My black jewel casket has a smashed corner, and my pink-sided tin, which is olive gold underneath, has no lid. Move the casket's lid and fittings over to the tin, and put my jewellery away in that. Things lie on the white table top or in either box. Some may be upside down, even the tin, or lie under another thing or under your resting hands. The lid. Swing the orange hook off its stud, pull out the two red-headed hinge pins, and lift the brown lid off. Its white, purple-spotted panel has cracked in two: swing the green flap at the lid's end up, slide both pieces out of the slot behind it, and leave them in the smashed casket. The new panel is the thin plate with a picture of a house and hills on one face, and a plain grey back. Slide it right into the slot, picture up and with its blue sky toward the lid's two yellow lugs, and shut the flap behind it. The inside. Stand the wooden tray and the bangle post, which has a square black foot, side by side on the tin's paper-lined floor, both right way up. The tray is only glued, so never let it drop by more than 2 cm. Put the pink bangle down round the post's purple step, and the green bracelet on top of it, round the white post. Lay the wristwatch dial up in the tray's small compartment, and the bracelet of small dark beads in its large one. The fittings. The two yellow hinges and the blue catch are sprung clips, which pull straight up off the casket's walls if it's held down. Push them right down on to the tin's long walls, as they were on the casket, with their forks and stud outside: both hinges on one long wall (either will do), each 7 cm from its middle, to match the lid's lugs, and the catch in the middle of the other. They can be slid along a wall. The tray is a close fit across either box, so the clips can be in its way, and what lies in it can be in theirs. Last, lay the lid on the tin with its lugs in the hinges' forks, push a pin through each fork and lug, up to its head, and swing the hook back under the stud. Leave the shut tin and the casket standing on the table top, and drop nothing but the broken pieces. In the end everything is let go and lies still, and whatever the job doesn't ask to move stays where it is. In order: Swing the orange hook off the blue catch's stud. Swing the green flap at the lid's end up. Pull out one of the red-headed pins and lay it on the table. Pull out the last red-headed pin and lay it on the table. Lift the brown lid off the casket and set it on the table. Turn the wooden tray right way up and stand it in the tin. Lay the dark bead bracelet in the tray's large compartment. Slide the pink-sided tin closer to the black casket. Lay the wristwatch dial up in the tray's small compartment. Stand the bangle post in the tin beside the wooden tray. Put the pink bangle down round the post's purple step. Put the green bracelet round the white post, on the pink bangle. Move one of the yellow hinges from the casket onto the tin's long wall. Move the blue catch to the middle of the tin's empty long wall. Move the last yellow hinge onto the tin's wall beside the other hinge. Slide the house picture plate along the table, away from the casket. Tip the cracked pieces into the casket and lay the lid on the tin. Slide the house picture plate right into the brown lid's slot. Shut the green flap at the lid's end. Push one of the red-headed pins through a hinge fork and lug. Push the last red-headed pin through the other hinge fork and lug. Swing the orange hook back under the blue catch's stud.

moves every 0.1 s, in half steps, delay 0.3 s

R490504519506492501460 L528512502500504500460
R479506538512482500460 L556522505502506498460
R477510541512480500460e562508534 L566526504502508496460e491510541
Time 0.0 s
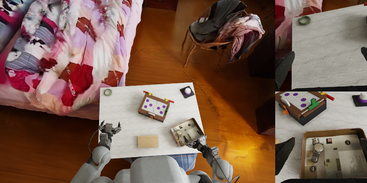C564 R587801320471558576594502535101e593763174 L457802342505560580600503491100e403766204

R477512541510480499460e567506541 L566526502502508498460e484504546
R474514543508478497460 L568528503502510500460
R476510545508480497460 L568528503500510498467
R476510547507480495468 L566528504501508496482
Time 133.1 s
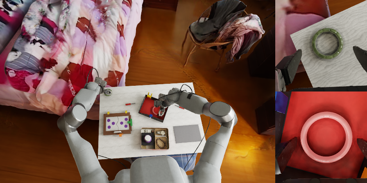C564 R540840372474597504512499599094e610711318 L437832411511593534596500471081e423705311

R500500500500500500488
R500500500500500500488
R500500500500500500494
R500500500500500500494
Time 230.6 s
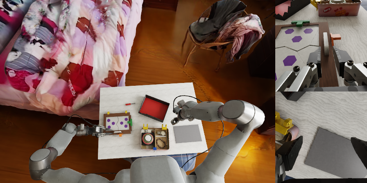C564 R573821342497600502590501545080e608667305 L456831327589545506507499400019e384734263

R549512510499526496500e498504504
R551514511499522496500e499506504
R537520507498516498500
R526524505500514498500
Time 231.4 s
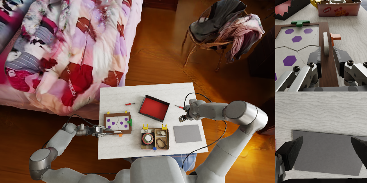C564 R588826345500600501599500516080e611669304 L456831327589545506507499400019e384734263

R512512502500506498500e516514498
R510512501500506498500e519516496
R508512501500506500500
R508510501
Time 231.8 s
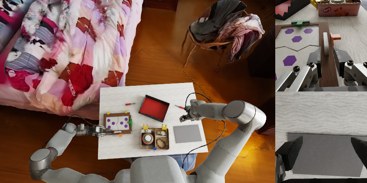C564 R591828346501600500599499511080e612672305 L456831327589545506507499400019e384734263

R508506501
R504504501
R504502501
R504502501
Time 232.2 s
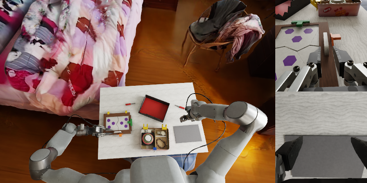C564 R591830346501600500600499508080e614674305 L456831327589545506507499400019e384734263

R504502501
R504502501
R504502501
R504502501
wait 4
R502520498
R504536499
R501528496
R498524498
R498524502
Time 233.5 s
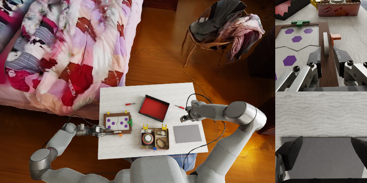C564 R593833346501600501600499508080e614675306 L456831327589545506507499400019e384734263

R498526498e511526505
R498518500e514522500
R498514500
R496512499
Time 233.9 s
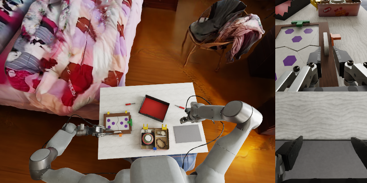C564 R593838345501600500600499508080e614680308 L456831327589545506507499400019e384734263

R498512500
R498508500
R498506502
R496508503
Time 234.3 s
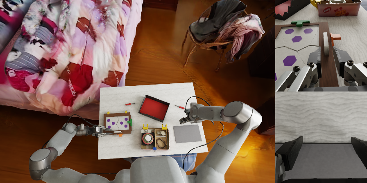C564 R593841345501600500600499508080e616683309 L456831327589545506507499400019e384734263

R496510501
R496506501e508512499
R494506501e508510497
R494506501
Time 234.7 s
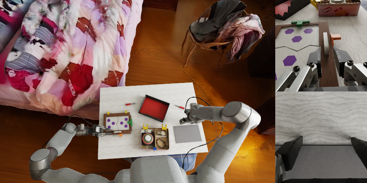C564 R594843345502600500600498507080e616684309 L456831327589545506507499400019e384734263

R494506501
R494506501
R494506501
R494506501
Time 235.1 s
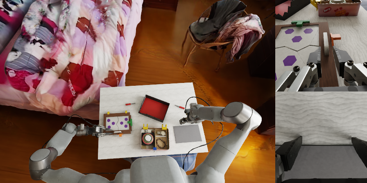C564 R594843345502600500600498508081e617685309 L456831327589545506507499400019e384734263

R494506501
R494506501
R494506501
R494506501
R494506501
R494506501
R495502493
R496498485
R497500475
R500500470
R502500470
R502500468498498500500
R505500460
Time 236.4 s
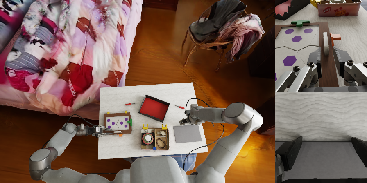C564 R594843343501600501600499508081e618684307 L456831327589545506507499400019e384734263

R506500454498496500500e527500477
R506500450e532500474
R504500450
R504500450498496502500
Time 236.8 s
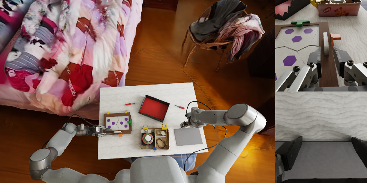C564 R595843337502600501600498509081e620683305 L456831327589545506507499400019e384734263

R506500452
R506500450
R506500450498498500500e532504468
R506500456e535508466
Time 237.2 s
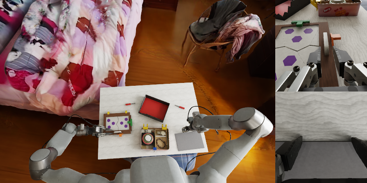C564 R597843329502600501599498511081e626683300 L456831327589545506507499400019e384734263

R501500462498498502500
R501500464
R502500468498498500500
R502500472e526510473
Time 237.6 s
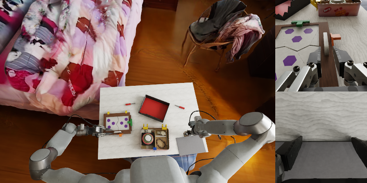C564 R598843322502600501599498512081e631684295 L456831327589545506507499400019e384734263

R501500474e530514468
R497488494
R493478509
R494448519
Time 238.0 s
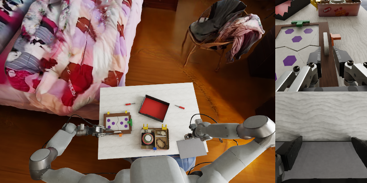C564 R599843317502600501599498514081e634684291 L456831327589545506507499400019e384734263

R497424512e519458442
R495414505e521454430
R493414505
R495446505
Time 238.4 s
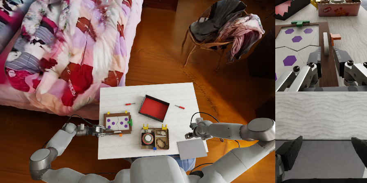C564 R599836318502600500599498514081e636681287 L456831327589545506507499400019e384734263

R496480503
R496498498
hold
hold
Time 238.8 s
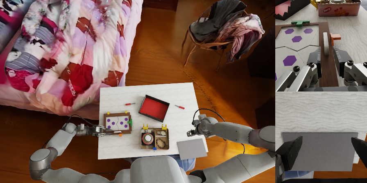C564 R599823319502600501599498514081e638673277 L456831327589545506507499400019e384734263

hold
L516506500
L526512499500502498500
L525510497
L518512498
L516512500e502520488
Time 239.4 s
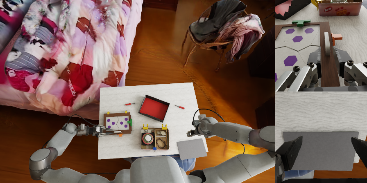C564 R599823318502600500599498514081e638673277 L458832328589544506507500400019e384734263

L520510499e502524484
L516502502
L514502502
L514506500
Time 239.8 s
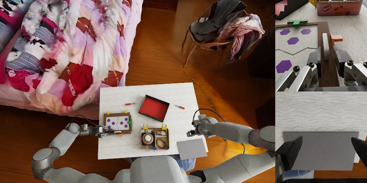C564 R599823318502600500599498514081e638673277 L461834327589544505506499400019e385737263

L516506500
L516506500
L510504499e501514490
L504502499e500512488
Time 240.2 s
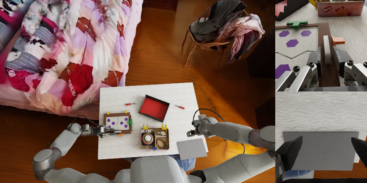C564 R599823318502600500599498514081e638673277 L464835328590544505506500400019e386739263

hold
hold
hold
hold
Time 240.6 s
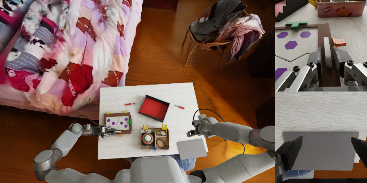C564 R599823318502600500599498514081e638673277 L466836328590544505506500400019e386741262

L500502498500500500481
L500502498500500500481
L500500500500500500489
L500500500500500500492
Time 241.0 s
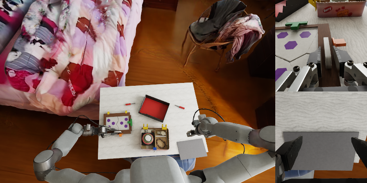C564 R599823318502600500599498514081e638673277 L466836328590544505506500400015e386741262

L500500498500500500492
L500500498500500500492
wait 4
R503500492511494491460 L500482500
R504502486524488483460 L500464500
R498504471527486481460 L505442507
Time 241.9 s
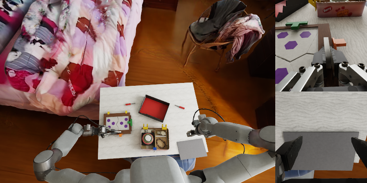C564 R599823318502600500599498514081e638673277 L466836328590544505506500400008e386741261

R494506465525488481471 L513428512502502500492
R496506467522490483483e518536502 L520420519504506501492
R494508467518490484492e519544506 L523420523504508502492e491484489
R495508475516494488500 L523428525504506502492e495490491
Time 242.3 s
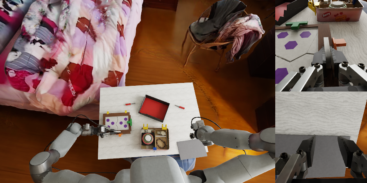C564 R601823318514597519597482519035e639674276 L465829327589545505506498400008e384737259

R493508475516492488500 L528430530504506501492
R499506478518492486500 L533434528504508502492
R498508471514492488500 L532436530506508503492
R497508473514492488500 L544456538504510502492
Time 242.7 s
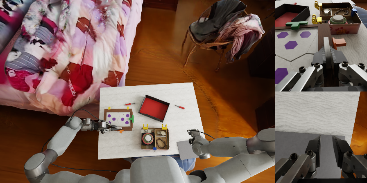C564 R601824315524591535592468521022e641682278 L469816330588547501502499400008e382733258

R499508476516492486500 L554474547503512504492
R500510472514494486500e505582521 L552480547503510504492
R500512472514492486500e501588520 L548484550503510506492
R499510474516492486500 L550492551503512506492
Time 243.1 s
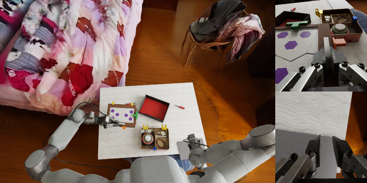C564 R602824313530581549586455522022e641693284 L476807336586550496495499400008e384732263

R503512474514494486500 L552490549503512504492
R501512474514492486500 L550494549501512506492
R528506473516496486500 L552496553501512508492
R521502480512498483500e529560365 L534494537503506504492
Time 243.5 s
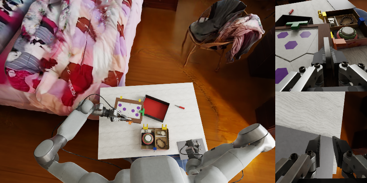C564 R600824310534571562580443521022e642710286 L487806345583554489487500401008e390735276

R521506476510500483500e516556377 L526492532504504502492
R515500480517498478500e504576341 L535500539501508506492
R526500471522494473500e495578318 L558496550501514506492
R537502462524494469500e489570321 L552494549501512506492
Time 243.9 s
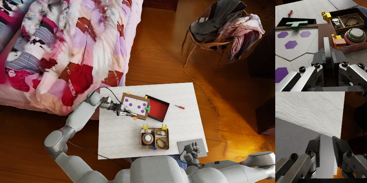C564 R600826307535564569575437520022e652726260 L495806352580558484480500402008e399736288

R550502452527494461500e481560314 L541518545503508506492
R560504443528494457500e475550319 L535540543503508506492
R562506441523496459500e473534347 L530542532501508504492e569500547
R554512438519494460500e470524371 L516520520e539490529
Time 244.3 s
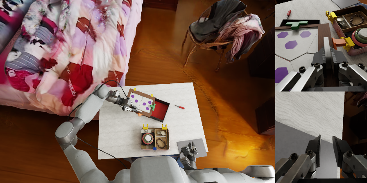C564 R596825308533554577571432517022e652736245 L504807360575562478472500404008e410737299

R533516448516490466500 L498502512
R515512460518486470500 L499494508
R513512461520486470500e467518429 L503494504
R515514458518484470500e467512429 L503494504
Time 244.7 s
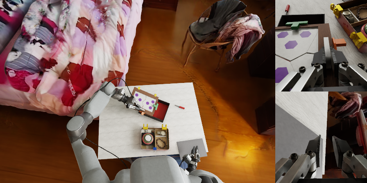C564 R603825301538531587552415507022e647744220 L509814364572564475467499405008e420737306

R516516456514482470500 L503494504
R516516454512480469500 L503494504e505482509
R514514453512480469500e473498446 L504494502e505478511
R515516447508476473500e478488453 L499496504
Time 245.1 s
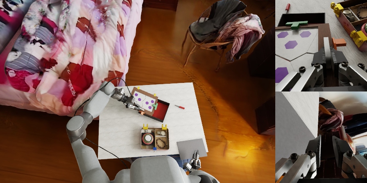C564 R604826294532510594533405499022e640748207 L508814365572565475468499405008e420737306

R517518444501474474500 L504494502
R517520442497470475500 L506492503
R512522441497468479500e504472484 L505492505
R512538455496476483500e487496476 L503494504
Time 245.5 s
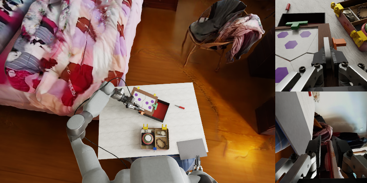C564 R605828285516497599514401495022e636747198 L508814365572565475468499405008e420734307

R512550471495488489500 L503494504
R510544485497492494500 L504494502e505482509
R503526492498494498500 L504492502e505480509
R501522496e466516465 L499496504
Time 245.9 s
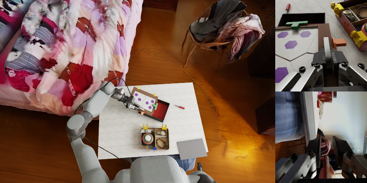C564 R607834275496498600502400498022e635744195 L508814365572565475468499405008e421734307

R496522498e455520456 L503494504
R510520497 L506494503
R506518497 L504494502
R500514500 L503494504
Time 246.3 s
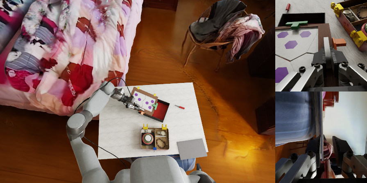C564 R606840274493499600501400499022e631748192 L508814365572565475468499405008e421732308

R498512500e471514478 L503494504e507486507
R498512500e465514473 L504492502e507482509
R508512497 L501496504
R504512497 L503494504
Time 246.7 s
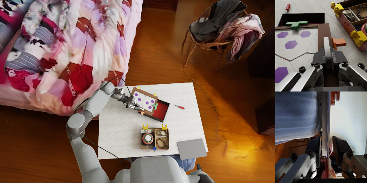C564 R607844274493499600501400500022e627751189 L509814365572564475468499405008e421732308

R500506500 L504494502
Re482506486 L504494502
Re482504486 L503494504
R504500497 L503492504
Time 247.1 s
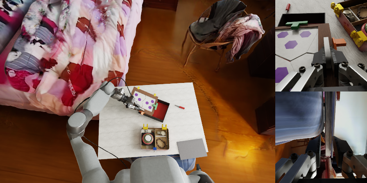C564 R608846274494500600500400500022e623753186 L508814365572565475468499405008e421730309

L503492504
R499502496 L503492504
R499502496 L503494504
L503494504
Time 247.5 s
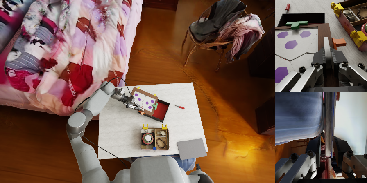C564 R608846274494499600500400499022e621754185 L508814364572565475468499405008e421730309

L503494504
L504494502
L504494502
L504494502
L504494502
L504494502
L504494502
L501496504
L502498502
hold
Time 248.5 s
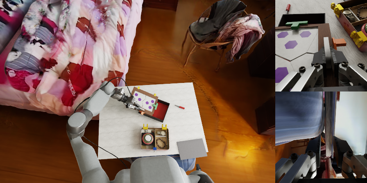C564 R608846274493499600500400499022e620754185 L509814365572564475468500405008e421729309

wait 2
L510490499504500517492
L517484496510500532492
L525470491516504534492
L524474487514504536492
L524476485514504536492
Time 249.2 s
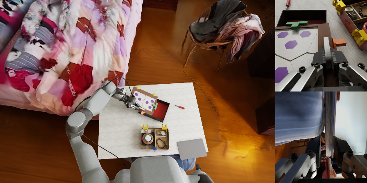C564 R608846274493499600500400499022e620754185 L509813365567571477469499405008e421726310

L526474489514504536492
L522476489513502538492
L521476491515502538492
L506484497509502521492
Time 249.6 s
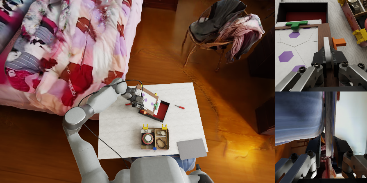C564 R608846274493499600500400499022e620754185 L514809364546588485469500405008e423712312

L492492503503502506492
L475502509
L477500507501500504492
L477500509
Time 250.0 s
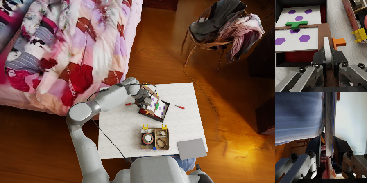C564 R608846274493499600500400499022e620754185 L517805363528596491468501405008e430702315

L479500507e490506497
L477502507501500504492e490508497
L481500508
L481498508
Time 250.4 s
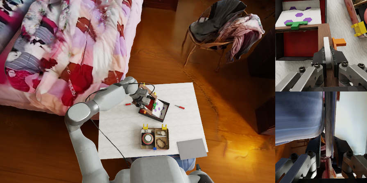C564 R608846274493499600501400499022e620754185 L513805364526596492468501405008e429701314

L477498509501500504492
L474498511
L475498509
L473500509
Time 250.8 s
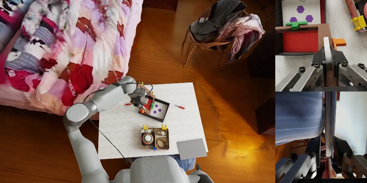C564 R608846274493499600501400499022e620754185 L509804365524597492468501405008e427702313

L475500509501498504492
L475498509
L475496509
L477486507
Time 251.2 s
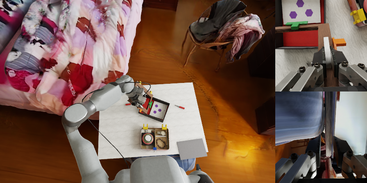C564 R608846274493499600501400499022e620754185 L505804367523597493468501405008e426701313

L479474507
L483466510
L485466508500500498492
L489480505
